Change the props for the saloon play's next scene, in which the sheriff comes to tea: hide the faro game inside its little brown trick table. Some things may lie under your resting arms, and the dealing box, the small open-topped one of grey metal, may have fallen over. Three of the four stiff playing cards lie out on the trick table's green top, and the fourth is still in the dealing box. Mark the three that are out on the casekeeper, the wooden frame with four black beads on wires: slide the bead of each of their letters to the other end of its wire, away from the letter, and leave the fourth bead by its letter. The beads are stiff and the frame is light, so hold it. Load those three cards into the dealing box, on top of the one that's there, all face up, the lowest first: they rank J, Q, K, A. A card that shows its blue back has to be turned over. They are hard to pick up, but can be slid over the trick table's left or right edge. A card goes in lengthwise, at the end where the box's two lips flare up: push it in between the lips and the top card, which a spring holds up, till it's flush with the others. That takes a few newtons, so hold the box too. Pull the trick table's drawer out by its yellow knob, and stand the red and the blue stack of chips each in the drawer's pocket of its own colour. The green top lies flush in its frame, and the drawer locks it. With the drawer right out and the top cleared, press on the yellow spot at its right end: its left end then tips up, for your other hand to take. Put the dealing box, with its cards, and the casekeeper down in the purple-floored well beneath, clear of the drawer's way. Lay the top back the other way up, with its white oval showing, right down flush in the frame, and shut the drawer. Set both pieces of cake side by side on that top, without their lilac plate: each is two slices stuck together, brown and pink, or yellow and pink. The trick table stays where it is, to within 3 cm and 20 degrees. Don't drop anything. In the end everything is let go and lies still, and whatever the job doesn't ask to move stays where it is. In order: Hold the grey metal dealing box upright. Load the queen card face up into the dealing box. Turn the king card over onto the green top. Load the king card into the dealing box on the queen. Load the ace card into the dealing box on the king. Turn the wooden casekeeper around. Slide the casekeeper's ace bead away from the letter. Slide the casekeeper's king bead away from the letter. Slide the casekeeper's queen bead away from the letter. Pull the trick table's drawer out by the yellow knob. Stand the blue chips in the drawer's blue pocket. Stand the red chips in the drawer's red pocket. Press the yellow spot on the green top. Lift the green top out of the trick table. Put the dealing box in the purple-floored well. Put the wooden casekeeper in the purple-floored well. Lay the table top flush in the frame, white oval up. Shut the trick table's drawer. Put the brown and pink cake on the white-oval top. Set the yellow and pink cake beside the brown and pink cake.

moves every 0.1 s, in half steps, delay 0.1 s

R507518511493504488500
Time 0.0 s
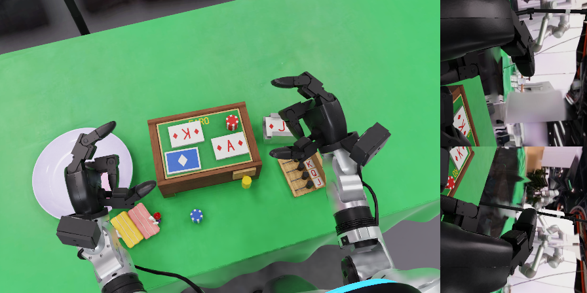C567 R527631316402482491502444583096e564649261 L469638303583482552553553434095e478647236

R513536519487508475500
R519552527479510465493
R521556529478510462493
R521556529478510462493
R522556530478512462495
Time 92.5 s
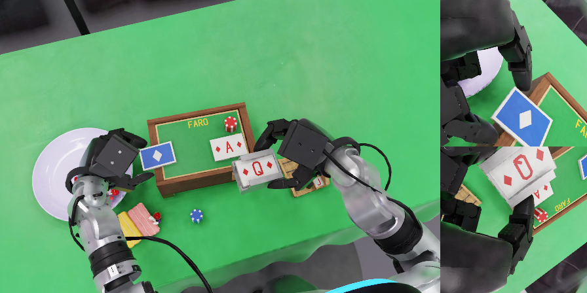C567 R525647302433571480470499595053e581642264 L469666314574563523529500404049e475641246

L502500501500502500494
L500500500500500500494
L500500500500500500494
L500500500500500500504
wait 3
R491496495487494502490 L501474498501502502500
R482490490475488507490 L501448496
R476488489464484510490 L505436491513510512500
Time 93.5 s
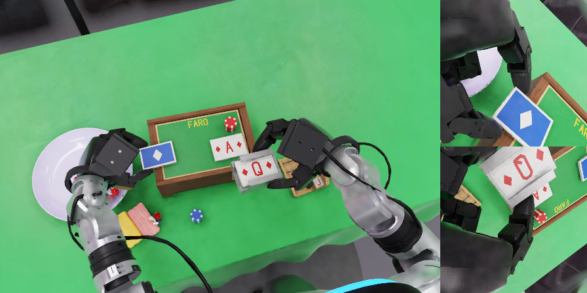C567 R524647301433570476468502595053e581641265 L469664314574564522528501404044e475641246

R477490487459484513490 L508442486521518519500
R477490487459486513490 L510450482527524523500
R477490485459486513490 L510448482530526524500
R477490487461484511490 L511446483530526524500
R477488487461484513490 L512446481533526522500
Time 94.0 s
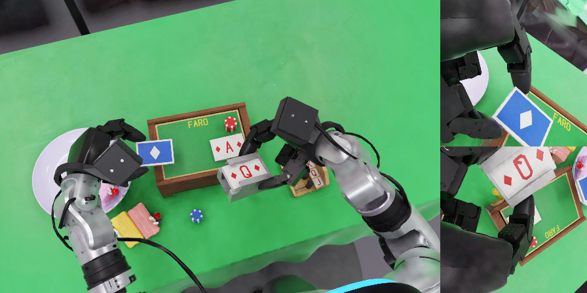C567 R519644299431554451457524587053e576640272 L469653311566571523513519403044e474642243

R475488486459484513490 L512446481533526522500
R475486486459484513490 L513448479531526522500
R475486486459484513490 L510448480531526522500
R475486484459482513490 L510448480531526522500
R474486482459482513490 L511450478531526522500
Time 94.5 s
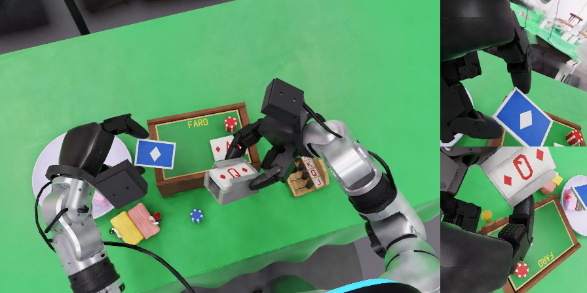C567 R514641297433531432445542572053e571639276 L472642307557577528489541409044e471642240

R474486484459482513490 L511448478532524520500
R474486482459480513490 L508446479532524520500
R474486484459480513490 L506444479532524520500
R474484482459480513490 L506444479532526520500
R474484482461480513490 L506446479532526520500
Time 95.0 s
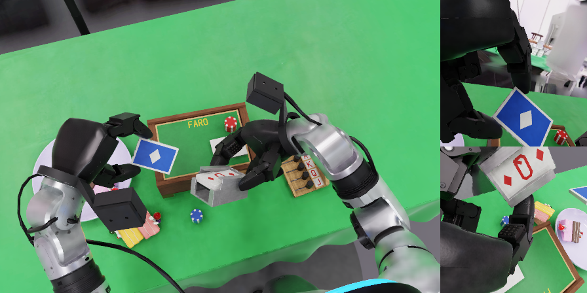C567 R509638295441503420434555551053e565638279 L474631303548580535464555424044e467639239

R474482482461480513490 L506446479532526520500
R474482484460480515490 L504450478532524520500
R474480484460480515490 L505450476530524519500
R474480482458480515490 L504450478530524517500
R474480482458480515490 L504448478530524517500
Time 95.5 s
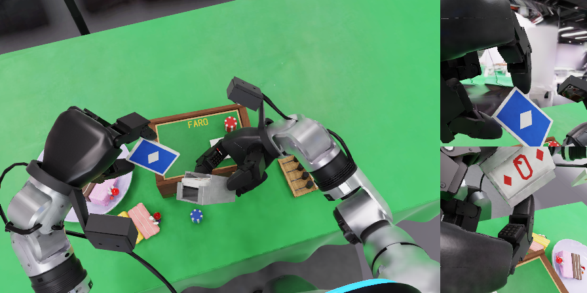C567 R504636292451475417424559526053e559637281 L476620299540580545440560448044e462634241

R474480482460480515490 L504450478530524519500
R475480484460482515490 L505450476530524519500
R475480484460482515490 L504452478528524517500
R484482489472486510490 L503468484518516510500
R484482489476486510490 L500474485515514507500
